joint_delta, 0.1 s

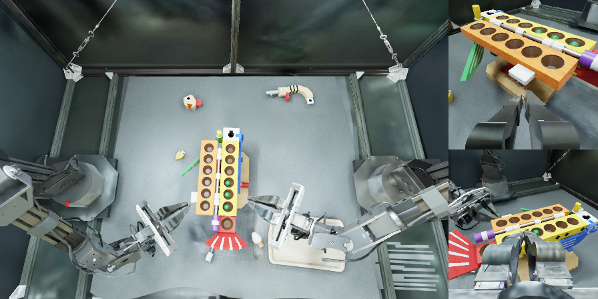R joints 29 -1 39 -92 50 -58, -62 -30 195, 39 85 -36, 91 -41 1, 0. L joints -49 10 49 79 70 32, -67 137 105, 59 -72 -38, -77 -64 1, 0. Camera -146 29 828, 32 1 -95, 1 -100 0

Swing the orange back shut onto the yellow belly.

R500503506498498495500
